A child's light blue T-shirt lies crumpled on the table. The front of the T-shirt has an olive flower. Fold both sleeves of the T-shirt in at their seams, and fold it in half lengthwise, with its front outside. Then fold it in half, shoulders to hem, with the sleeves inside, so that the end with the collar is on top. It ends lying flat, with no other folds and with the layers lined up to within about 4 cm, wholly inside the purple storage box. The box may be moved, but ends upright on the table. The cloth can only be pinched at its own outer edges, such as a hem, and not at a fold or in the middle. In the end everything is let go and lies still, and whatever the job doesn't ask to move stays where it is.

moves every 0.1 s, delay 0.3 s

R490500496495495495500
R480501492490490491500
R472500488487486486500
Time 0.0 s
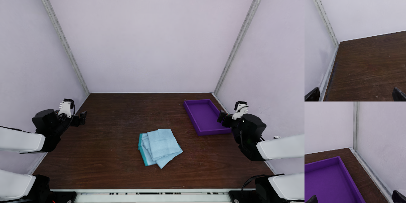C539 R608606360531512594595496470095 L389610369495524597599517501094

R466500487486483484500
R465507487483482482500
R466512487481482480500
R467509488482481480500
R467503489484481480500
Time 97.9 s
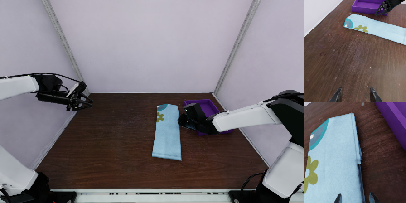C539 R544631368483566573593536489035 L422592363582551527532497405036

R491481510512501485500
R489481508512500484500
R489481508512500482500
R490480509512501485500
R490479509511501491500
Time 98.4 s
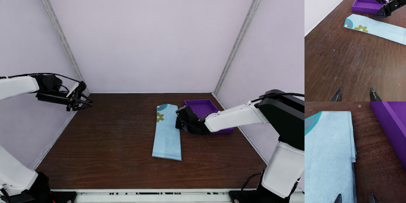C539 R544634367498567574599514491035 L422592363582551527532497405036

R493477508510501496500
R492475509510501500500
R490475509510501502500
R489475509509501502500
R489477508508500503500
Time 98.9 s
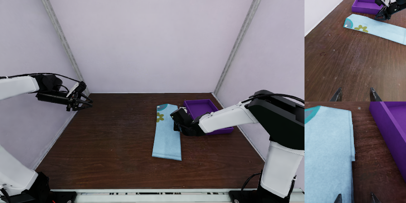C539 R544635367509564576600496492035 L422592363582551527532497405036

R490480507507500504500
R494486505505500503500
R497490503503500503500
R497492502502500503500
R498493501
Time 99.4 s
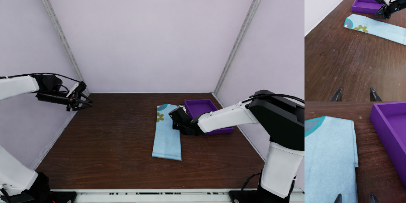C539 R542631368510560579600495491035 L422592363582551527532497405036

R498496501
hold
hold
R500502499
R500502499
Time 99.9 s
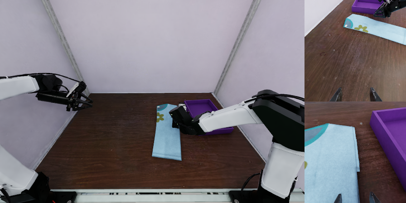C539 R541629369508558581600498491035 L422592363582551527532497405036

R500502499
R500502499
R500502499
R500502499
R500502499
R500502499
R500502499
R500502499
R500502500
R500511501500499500500
R501517501500498500500
R502522502
R504528501499498498500
R506532498497498496500
R507531497497498496500
R507527497497498496500
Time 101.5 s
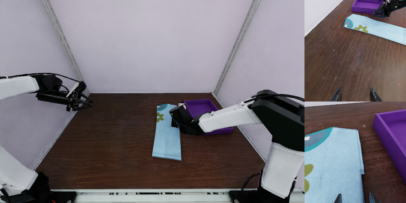C539 R540628370505556583600502492035 L422592363582551527532497405036

R508526497498498496500
R508527497498499496500
R509528497498499496500
R509525497497499496500
R510521497497499496495
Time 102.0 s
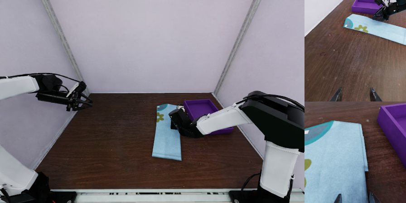C539 R539633370504556583600502494035 L422592363582551527532497405036

R510518497497500496495
R510518497498500496500
R511518497498500496500
R511518497497500495500
R510517497497500495500
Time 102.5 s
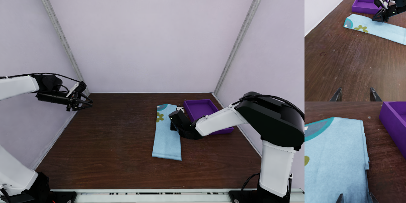C539 R538635370503556583600502495031 L422592363582551527532497405036

R507510499498500497491
R506509497498500497491
R504509497498500497494
R502508496497500497500
R503508495497500497500
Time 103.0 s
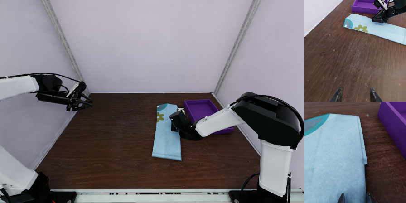C539 R540637370504556583600501495026 L422592363582551527532497405036

R502507495497500497500
R502507495497500497476
R502507495497500498476
R502506496497499498488
R500507496497499499489
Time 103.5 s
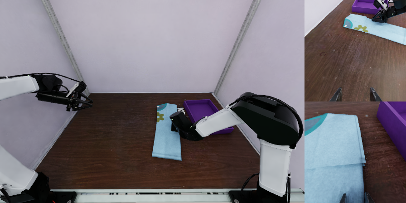C539 R541638371505555583600500494018 L422592363582551527532497405036

R500507496497498499489
R500506496497499499490
R501505497497499499490
R501505497
R500505497
R500505497
R500505497
R501505497
R500505497
R503482497
R505459498498498498490
R506437499499498497490
R503417503502498497490
R497422511507499501490
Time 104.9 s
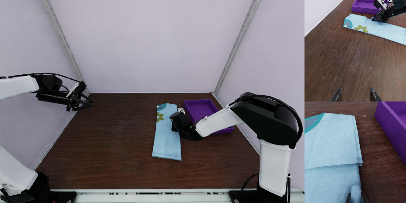C539 R541638370506557582600498494012 L422592363582551527532497405036

R495412516511501503490
R498409516511501503490
R498421515511502504490
R499408518514503505490
R501424516514504506490
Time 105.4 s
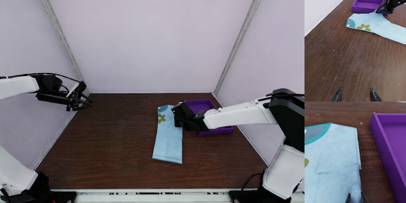C539 R543625367507562578599490499012 L422592363582551527532497405036

R503414517514504505490
R504424516515504505490
R506408519517505504490
R506418517517506505490
R506428516517506506490
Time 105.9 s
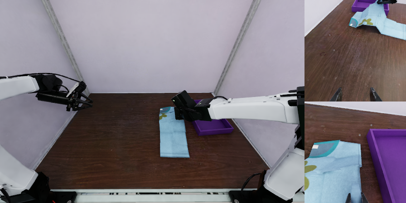C539 R542610369508563577599485501012 L422592363582551527532497405036

R510417517518507505490
R510425515517506505490
R508427516517506506490
R511416519519507506490
R511425516518507506490
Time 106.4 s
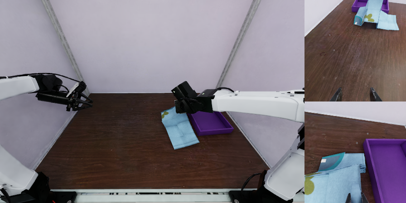C539 R542599371510562578598482502012 L422592363582551527532497405036

R509427516519507507490
R512418517519508507490
R512427514517507506490
R510428515518507508490
R515423521520508505490
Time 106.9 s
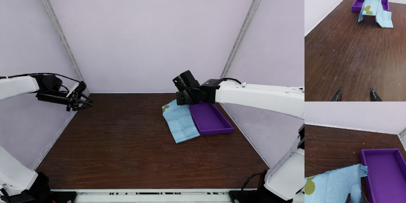C539 R542589373511559580598481501012 L422592363582551527532497405036

R519412526521509502490
R517413526521508503490
R515427519519508505490
R521440521517507504490
R526439529518507503490
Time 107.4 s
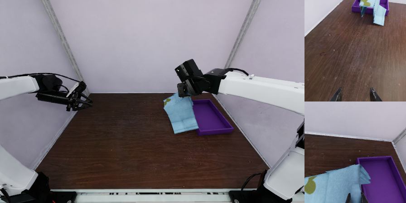C539 R544576378513554583598480498012 L422592363582551527532497405036

R524437529519507505490
R524434532520507505490
R521434533520505504490
R522433539521505505490
R519439531520504506490
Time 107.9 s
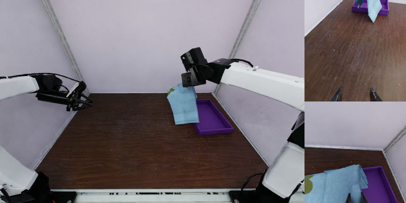C539 R550569385518550585597476493012 L422592363582551527532497405036

R519439531521503507490
R517437533522502508490
R519434541524502509490
R517436533523503509490
R517437533523503508490
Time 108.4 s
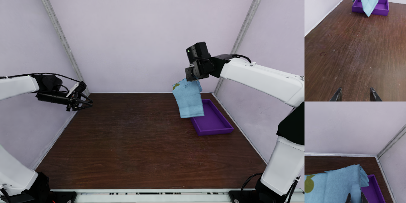C539 R557564395523546586595471490012 L422592363582551527532497405036

R515436534524502508490
R515434542526502508490
R515437533524503508490
R515439534525503507490
R510439532526504507490
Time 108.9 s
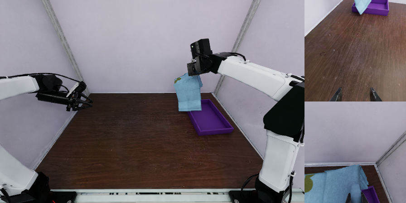C539 R563562408524542588595472488012 L422592363582551527532497405036

R509436534528504507490
R510437532528505507490
R511437521525505506490
R510435516525505506490
R510433513526505507490
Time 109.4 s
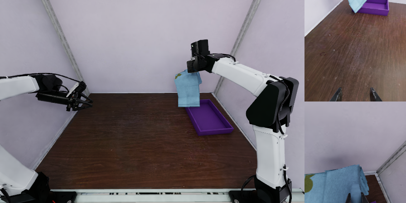C539 R566563421526536590595472484012 L422592363582551527532497405036

R511433513526506507490
R512436512525506507490
R513437511524507506490
R514437509524507506490
R514435508524507506490
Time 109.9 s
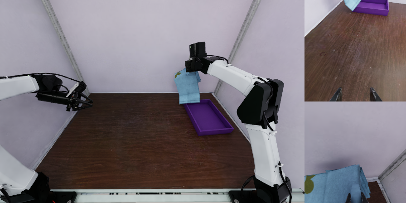C539 R565564428526532591595473483012 L422592363582551527532497405036

R515435507524507506490
R515434504524507506490
R515434500523507507490
R515434498522507507490
R515434497522507507490
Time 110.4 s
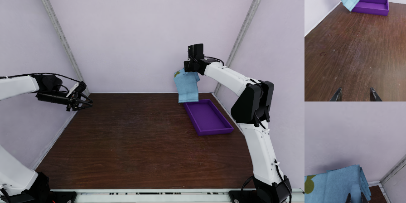C539 R565565432527529592594472481012 L422592363582551527532497405036

R515434497522506507490
R514435497521506507490
R513438497520505507490
R510444496518504506490
R505459497514502505490
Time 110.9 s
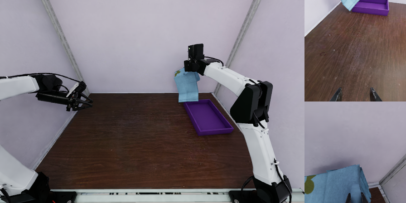C539 R566564433529526592594473479012 L422592363582551527532497405036

R501472496510501504490
R499477496507500503490
R499482496505499502490
R498490497503499501490
R497497499
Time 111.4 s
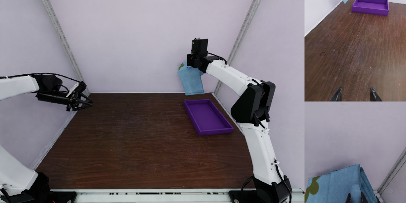C539 R569553433533515593593480471012 L422592363582551527532497405036

R496505501
R496512503497499499490
R496513503496499499490
R497513503496499499490
R497513503496499499490
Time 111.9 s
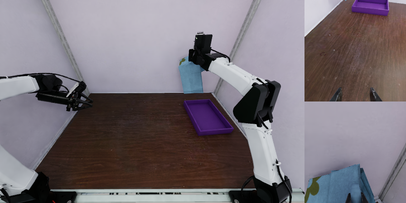C539 R570546431533510594594484469012 L422592363582551527532497405036

R498512503496499499490
R497512503497499499490
R497510503
R497508503
R498508503
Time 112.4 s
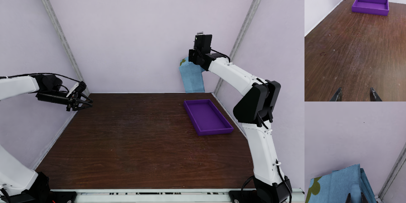C539 R570546431533511594594483469012 L422592363582551527532497405036

R498508503
R498508503
R498507503
R499507503
R499506502
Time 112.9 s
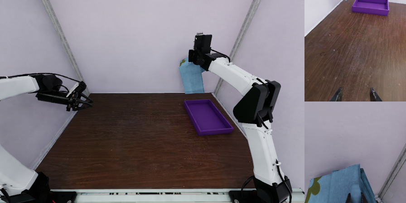C539 R570547431532511594594483470012 L422592363582551527532497405036

R500503501
hold
hold
hold
R500498499
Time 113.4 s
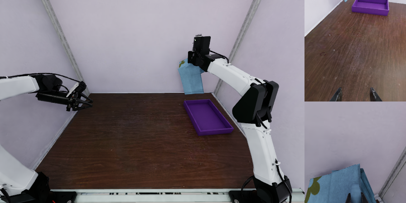C539 R569549432532512594594482471012 L422592363582551527532497405036

R500498499
R500497499
R501497499
R501496499
R501496499
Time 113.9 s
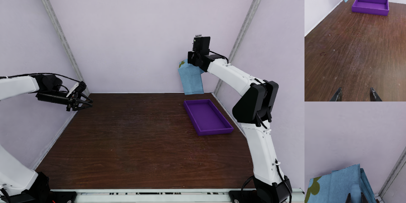C539 R569549432532513594594482471012 L422592363582551527532497405036

R501495499
R501495499
R501509499
R500522499
R502527489
R503512478502499502490
R505491466504497504490
R506474460505496506490
